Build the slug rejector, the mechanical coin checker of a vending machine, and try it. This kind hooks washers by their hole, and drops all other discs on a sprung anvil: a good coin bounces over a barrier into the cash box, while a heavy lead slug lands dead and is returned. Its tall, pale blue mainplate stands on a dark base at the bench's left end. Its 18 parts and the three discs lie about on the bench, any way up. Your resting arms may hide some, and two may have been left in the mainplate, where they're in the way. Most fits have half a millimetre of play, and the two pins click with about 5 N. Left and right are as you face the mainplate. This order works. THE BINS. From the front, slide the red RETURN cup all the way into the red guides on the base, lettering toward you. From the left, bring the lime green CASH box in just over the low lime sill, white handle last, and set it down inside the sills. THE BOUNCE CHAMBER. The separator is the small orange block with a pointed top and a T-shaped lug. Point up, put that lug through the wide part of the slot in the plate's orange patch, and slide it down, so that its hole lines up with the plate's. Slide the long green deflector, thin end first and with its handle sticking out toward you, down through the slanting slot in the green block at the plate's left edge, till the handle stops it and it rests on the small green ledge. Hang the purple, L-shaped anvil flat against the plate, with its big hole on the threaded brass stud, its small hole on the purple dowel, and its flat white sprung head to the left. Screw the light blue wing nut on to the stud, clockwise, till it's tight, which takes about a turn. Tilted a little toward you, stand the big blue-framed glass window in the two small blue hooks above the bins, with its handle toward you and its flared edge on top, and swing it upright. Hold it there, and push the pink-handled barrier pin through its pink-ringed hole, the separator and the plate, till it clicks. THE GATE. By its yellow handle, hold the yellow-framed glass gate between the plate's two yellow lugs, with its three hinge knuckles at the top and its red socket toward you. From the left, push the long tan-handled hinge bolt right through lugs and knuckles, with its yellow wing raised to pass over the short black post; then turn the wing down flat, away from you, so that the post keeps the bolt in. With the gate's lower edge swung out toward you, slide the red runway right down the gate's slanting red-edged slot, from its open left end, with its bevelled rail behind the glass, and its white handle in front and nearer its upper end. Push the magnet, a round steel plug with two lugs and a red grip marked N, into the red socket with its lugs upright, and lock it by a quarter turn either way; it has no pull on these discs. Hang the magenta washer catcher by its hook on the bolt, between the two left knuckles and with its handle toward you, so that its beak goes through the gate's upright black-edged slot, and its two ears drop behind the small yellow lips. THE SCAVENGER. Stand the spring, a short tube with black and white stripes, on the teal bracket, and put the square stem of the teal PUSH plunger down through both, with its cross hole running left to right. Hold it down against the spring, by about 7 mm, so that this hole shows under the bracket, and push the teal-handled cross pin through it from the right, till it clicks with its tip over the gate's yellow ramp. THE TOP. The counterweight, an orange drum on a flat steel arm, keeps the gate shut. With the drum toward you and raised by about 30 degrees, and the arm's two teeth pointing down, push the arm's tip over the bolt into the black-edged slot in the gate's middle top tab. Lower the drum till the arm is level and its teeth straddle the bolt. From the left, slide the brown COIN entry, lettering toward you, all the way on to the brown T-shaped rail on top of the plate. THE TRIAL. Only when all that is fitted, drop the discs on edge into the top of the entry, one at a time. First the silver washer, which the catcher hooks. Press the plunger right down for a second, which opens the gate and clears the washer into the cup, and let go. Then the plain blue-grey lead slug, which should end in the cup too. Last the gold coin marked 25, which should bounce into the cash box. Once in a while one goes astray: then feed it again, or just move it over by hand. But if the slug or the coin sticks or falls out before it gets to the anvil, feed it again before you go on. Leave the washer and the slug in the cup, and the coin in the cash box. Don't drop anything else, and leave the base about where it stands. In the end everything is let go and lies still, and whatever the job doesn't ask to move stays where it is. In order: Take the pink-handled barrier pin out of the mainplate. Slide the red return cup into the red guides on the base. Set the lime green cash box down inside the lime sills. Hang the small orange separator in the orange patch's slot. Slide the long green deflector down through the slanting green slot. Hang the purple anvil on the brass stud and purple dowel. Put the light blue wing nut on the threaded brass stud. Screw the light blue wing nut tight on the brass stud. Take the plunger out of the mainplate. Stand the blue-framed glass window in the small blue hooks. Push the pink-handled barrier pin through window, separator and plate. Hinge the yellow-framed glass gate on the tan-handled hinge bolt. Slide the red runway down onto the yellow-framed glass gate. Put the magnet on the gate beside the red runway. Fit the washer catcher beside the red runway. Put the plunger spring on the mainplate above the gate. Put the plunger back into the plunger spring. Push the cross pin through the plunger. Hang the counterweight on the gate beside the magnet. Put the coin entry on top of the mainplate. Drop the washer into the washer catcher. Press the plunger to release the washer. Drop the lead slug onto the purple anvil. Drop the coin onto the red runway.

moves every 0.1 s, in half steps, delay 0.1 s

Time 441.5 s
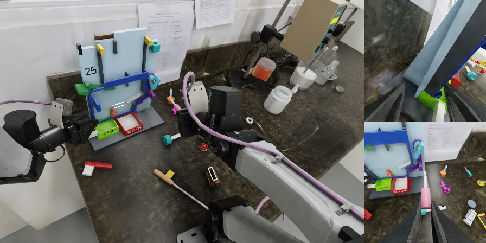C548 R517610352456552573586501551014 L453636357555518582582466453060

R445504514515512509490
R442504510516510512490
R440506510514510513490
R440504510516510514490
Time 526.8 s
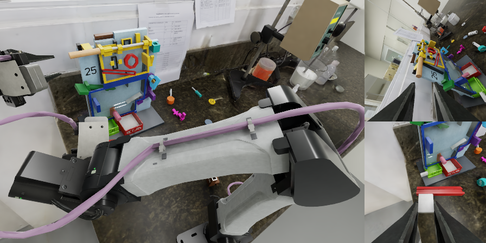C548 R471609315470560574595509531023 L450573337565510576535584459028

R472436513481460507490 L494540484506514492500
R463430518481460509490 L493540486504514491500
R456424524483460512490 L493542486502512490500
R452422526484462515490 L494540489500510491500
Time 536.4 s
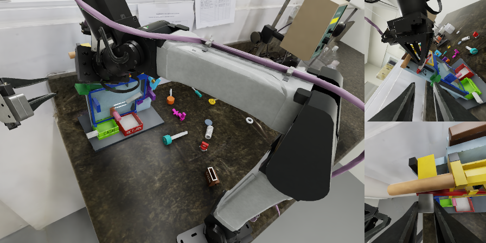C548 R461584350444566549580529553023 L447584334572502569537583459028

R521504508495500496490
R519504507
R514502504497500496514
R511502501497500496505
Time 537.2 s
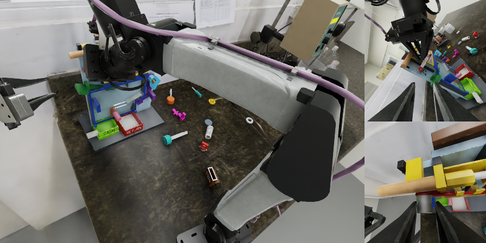C548 R464584351444567549580529552028 L447584334572502569537583459028

R503504495
R507506499
R512508503
R514508507
R516508508
R514508507
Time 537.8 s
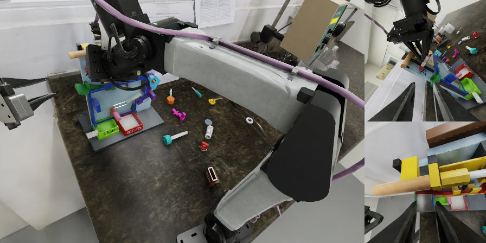C548 R465584352445568548581528552028 L447584334572502569537583459028

R514510504
R515512505
R511514505
R509512504
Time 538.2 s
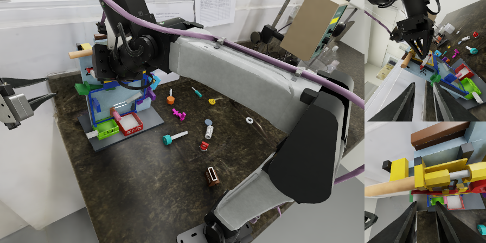C548 R468585354446569549581528551028 L447584334572502569537583459028

R509512504
R511512505
R508510506
R506510507
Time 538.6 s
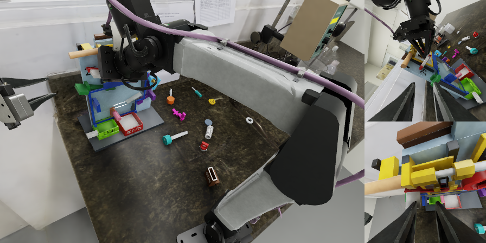C548 R471586355447569549582527551028 L447584334572502569537583459028

R506510507
R507510508
R506508505
R506508507
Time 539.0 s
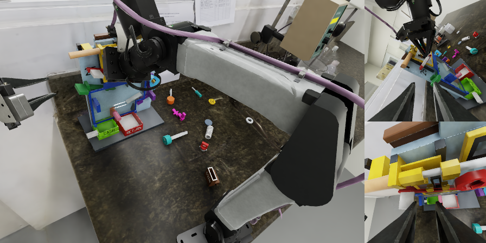C548 R473587356447570548582527551028 L447584334572502569537583459028

R506506507
R507506510
R506504507
R503504508
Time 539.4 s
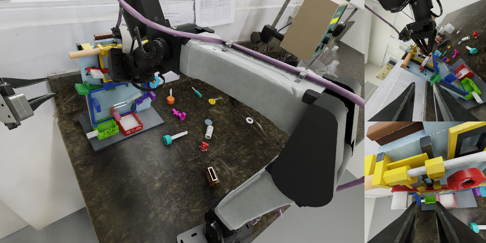C548 R475588358447570548582527551028 L447584334572502569537583459028

R506504507
R507506510
R505504509
R498502504
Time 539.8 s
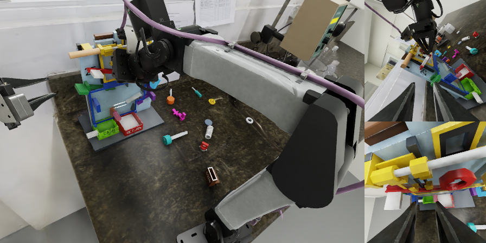C548 R477588359447570548582527550028 L447584334572502569537583459028

R493500501503496504500
R493502501
R493500501
R493502501
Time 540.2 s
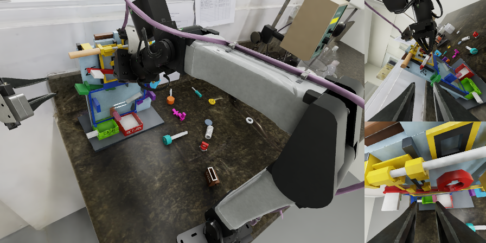C548 R477589359446569548581527552028 L447584334572502569537583459028

R494500499
hold
hold
hold
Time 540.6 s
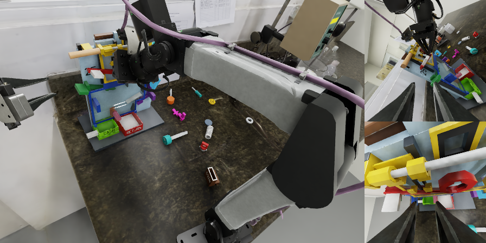C548 R476588359445569548581528552028 L447584334572502569537583459028

hold
hold
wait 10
R521494483495504496500
R540486466493506492500
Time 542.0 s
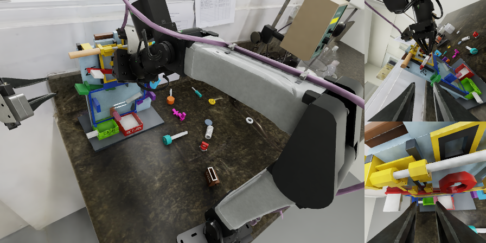C548 R477588359445569548581528552028 L447584334572502569537583459028

R551470453492512485500
R550458446491516481500
R527452447495522473500
R506446445497524468500
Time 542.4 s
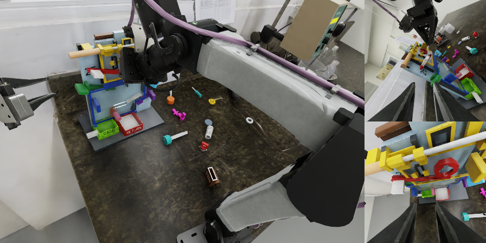C548 R481579350452573549585523548028 L447584334572502569537583459028

R478460457499524464489
R464482474498526462489
R451518497495526463487
R448534507496522465492
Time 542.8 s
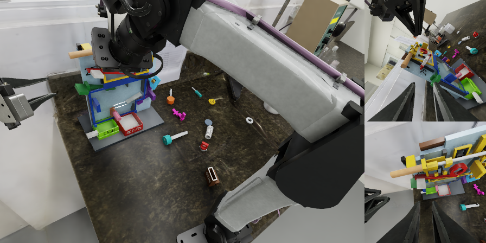C548 R472572344463577552589513544014 L447584334572502569537583459028

R470530512498518475500
R474528517500514480500
R476522518501512485500
R470518517503508488500
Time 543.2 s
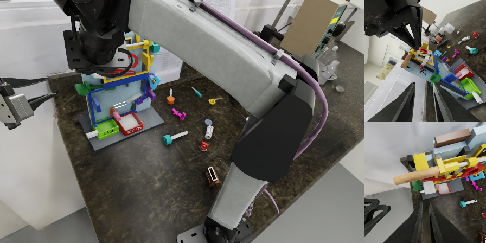C548 R465576346473581552592505540010 L447584334572502569537583459028

R470526517502506490490
R477528516502506492490
R481522517503506495500
R483516517503504495500
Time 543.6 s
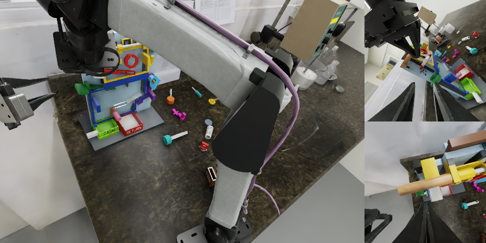C548 R461580348476582552592503539000 L447584334572502569537583459028

R486516516504504497500
R488516516504504497500
R492522518503504495500
R494528517501504494500
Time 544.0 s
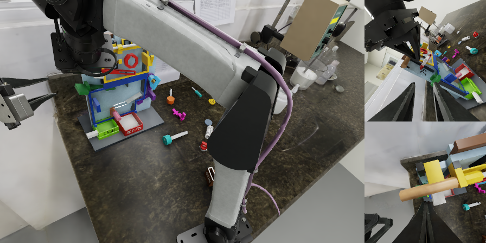C548 R460580348475581553592504539000 L447584334572502569537583459028

R494534517500504491500
R495532515500504491500
R496528514500504491500
R499524513501504494500
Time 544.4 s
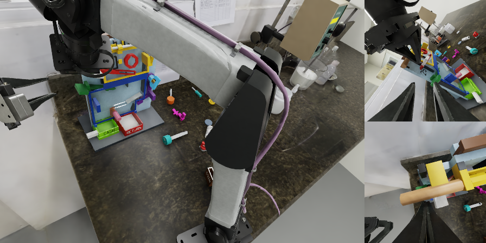C548 R459581349475582552592503539000 L447584334572502569537583459028

R499520511501504494500
R499520511501504494500
R502518510501504494500
R500516509501502494500
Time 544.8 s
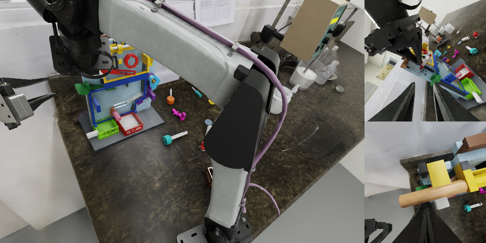C548 R459582349476582552592502539000 L447584334572502569537583459028

R501512507
R502506505
R503500504
hold
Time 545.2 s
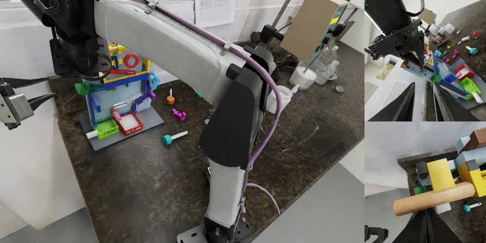C548 R459584350478582553593500538000 L447584334572502569537583459028

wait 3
R505500503
R510502507
R514504509
R511502505
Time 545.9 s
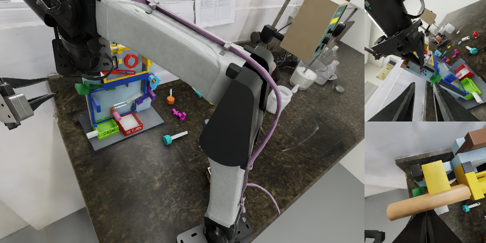C548 R460585351480582553593499537000 L447584334572502569537583459028

R510496502
R511490501
R514490502
R513484500502498505500
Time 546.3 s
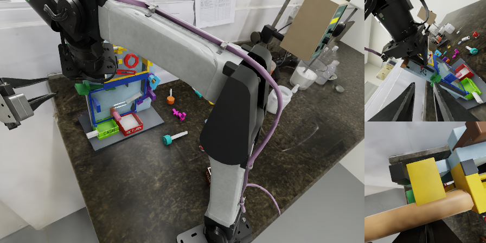C548 R462588353482583553593497536000 L447584334572502569537583459028

R512478499503496508500
R512478499503496508500
R515480501503496508500
R511480501501496507500
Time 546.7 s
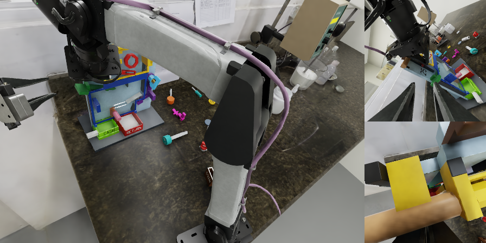C548 R464589355482583553593497536000 L447584334572502569537583459028

R510480498500496509500
R510482498500494509500
R512484499500494509500
R510482498501496507500
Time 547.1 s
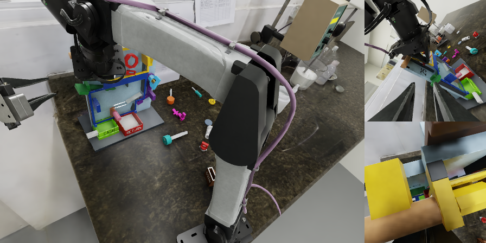C548 R466590356482583553593497536000 L447584334572502569537583459028

R508480497501496507500
R508482497501494507500
R513484500501494507500
R512482499501496507500
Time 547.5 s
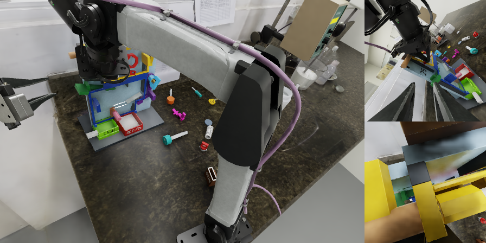C548 R469590358483583553593497535000 L447584334572502569537583459028

R510480498501496507500
R508482497500494509500
R512484499500494509500
R510482498501494507500
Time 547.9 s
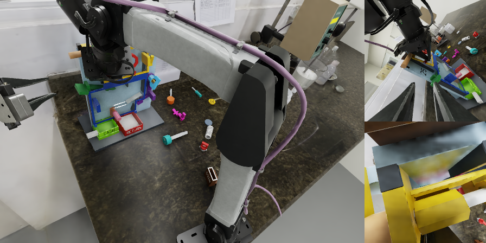C548 R470591358481583553593498536000 L447584334572502569537583459028

R508482497502496505500
R509482495
R509482495
R509482495
